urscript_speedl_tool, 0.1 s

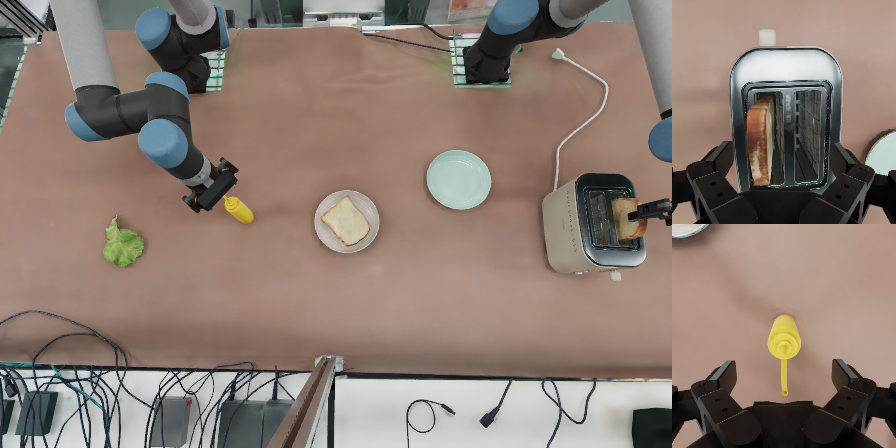R -335 821 294, 0 100 0, -64 0 -76, 85. L 682 774 202, -12 99 2, -99 -12 8, 85. Camera 1046, -4 97 25, 100 4 0

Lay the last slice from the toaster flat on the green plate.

speedl(in_tool([0.000, 0.000, 0.000, 0.00, 0.00, 0.00]), a=5) # right
rq_move(0) # right
speedl(in_tool([0.004, 0.004, 0.000, -0.02, -0.02, 0.02]), a=5) # left
rq_move(0) # left
